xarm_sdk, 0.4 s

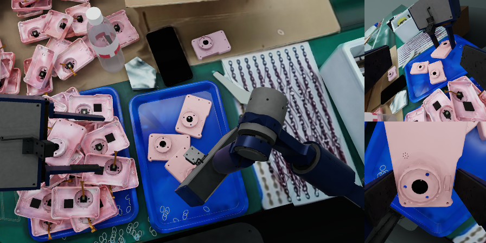R 346 -60 75, 8 22 -97, 56 -81 -14, 67. L 427 114 229, -14 -90 -41, -83 34 -44, 85. Camera 239 -6 868, 28 -7 -96, -25 -97 -1
right.set_servo_cartesian([345.9, -59.9, 74.8, -172.1, -10.6, 33.3])
right.set_gripper_position(659)
left.set_servo_cartesian([427.1, 114.2, 228.7, -133.0, -52.7, -152.4])
left.set_gripper_position(843)

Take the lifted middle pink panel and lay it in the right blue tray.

right.set_servo_cartesian([375.1, -42.7, 144.1, -133.8, -26.1, 21.2])
right.set_gripper_position(549)
left.set_servo_cartesian([435.8, 76.4, 227.2, -224.4, -73.6, -54.5])
left.set_gripper_position(846)
